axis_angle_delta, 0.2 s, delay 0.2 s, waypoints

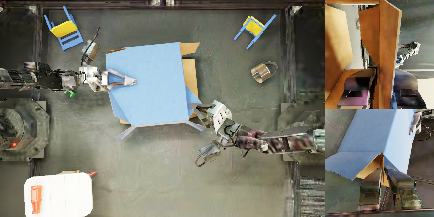R 65 -88 130, 43 74 -52, 41 36 84, 3. L 135 87 143, 3 -100 0, 1 0 100, 3. Camera -11 -10 848, 10 1 -99, 1 -100 -1

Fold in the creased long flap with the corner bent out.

right position: 0.2 0.1 0.0; rotation: -0.33 -0.86 -0.39 0.8; gripper: 2.2
left position: -0.1 0.0 0.1; rotation: 0.81 0.45 -0.37 0.3; gripper: 0.0
